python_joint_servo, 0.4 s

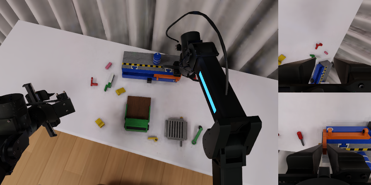R joints 16 152 138 -60 4 10, 546 -95 89, 27 3 -96, -11 99 0, 8. L joints 15 60 31 -16 6 79, 300 318 199, 71 7 -70, 63 38 67, 38. Camera 149 6 763, 38 7 -92, 20 -98 0
right.servo_j([0.278, 2.651, 2.401, -1.056, 0.067, 0.175])
right.gripper.move(0.008)
left.servo_j([0.255, 1.047, 0.548, -0.272, 0.113, 1.376])
left.gripper.move(0.038)

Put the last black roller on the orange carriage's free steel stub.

right.servo_j([0.300, 2.671, 2.434, -1.071, 0.069, 0.197])
right.gripper.move(0.000)
left.gripper.move(0.037)
